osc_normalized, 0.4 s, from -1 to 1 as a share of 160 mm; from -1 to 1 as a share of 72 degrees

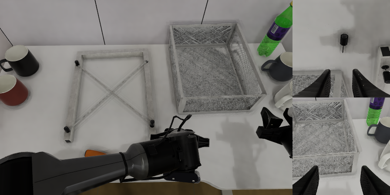R 250 -325 196, 91 -7 -40, -8 -100 -1, 48. L 236 -93 88, 46 -13 -88, 14 99 -8, 25. Camera 20 4 643, 54 -1 -84, -3 -100 0

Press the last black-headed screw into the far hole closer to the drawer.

[0.000, 0.000, 0.000, 0.000, 0.000, 0.000, 0.02, 0.002, 0.008, -0.080, 0.010, -0.003, -0.009, 0.47]
